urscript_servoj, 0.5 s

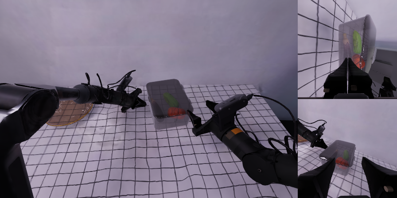R joints 32 74 -15 20 -44 -24, 306 -150 182, 91 34 -25, 39 -90 19, 71. L joints -11 121 -70 -86 42 38, 427 54 76, 31 -74 -60, 14 -59 79, 0. Camera 7 17 549, 69 2 -72, 0 -100 -2
servoj([0.5573, 1.2966, -0.2537, 0.3464, -0.7606, -0.4173]) # right
rq_move(75) # right
servoj([-0.1929, 2.1084, -1.2220, -1.4928, 0.7303, 0.6571]) # left
rq_move(255) # left

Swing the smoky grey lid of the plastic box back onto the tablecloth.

servoj([0.5480, 1.2530, -0.2641, 0.3519, -0.7035, -0.4349]) # right
rq_move(77) # right
servoj([-0.2335, 2.1452, -1.2610, -1.5902, 0.7206, 0.7024]) # left
